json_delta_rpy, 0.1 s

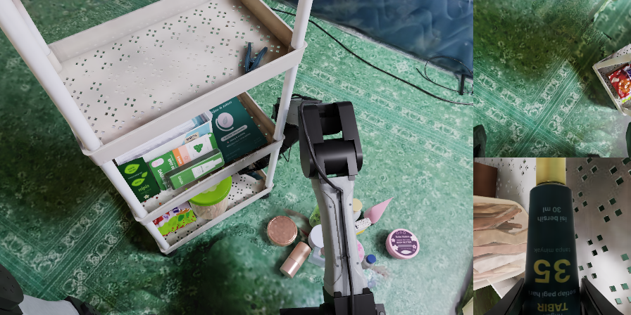R 408 -77 96, -23 69 -69, 52 -51 -69, 36. L 269 395 489, 46 -1 -89, 2 -100 2, 98. Camera -35 -34 945, 49 -2 -87, -4 -100 0

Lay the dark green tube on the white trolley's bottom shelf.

{"right": {"position": {"x": -0.8, "y": -0.4, "z": -3.3}, "rotation": {"roll": -0.1, "pitch": 0.2, "yaw": 0.3}, "grip": 0.32}}
